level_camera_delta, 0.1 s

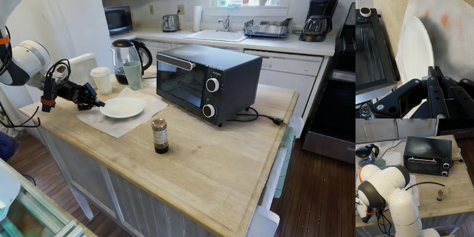R -327 358 695, 87 48 -7, -48 88 3, 5. Camera 395, -2 53 85, 100 4 0

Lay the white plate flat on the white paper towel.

R499513499502499501496
